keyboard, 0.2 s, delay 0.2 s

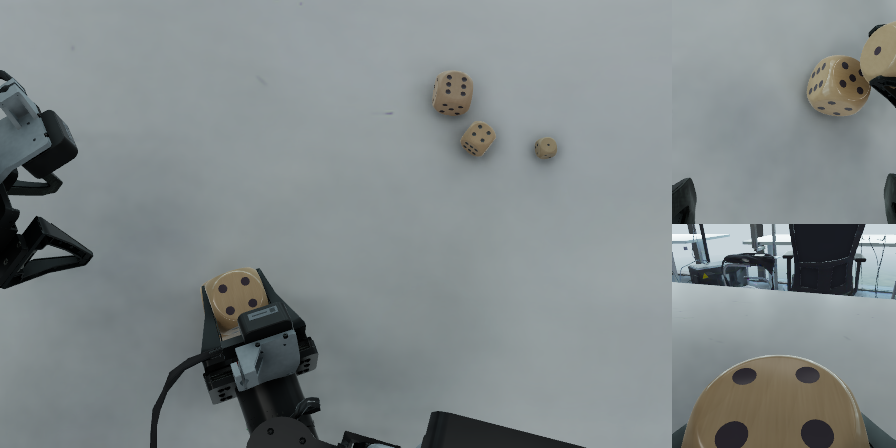R -20 864 200, -34 9 94, 94 0 34, 50. L -177 822 256, 69 72 3, 42 -36 -83, 92. Camera 972, 8 95 30, 100 -9 0

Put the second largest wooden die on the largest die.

R> a3 f7 w6 x42
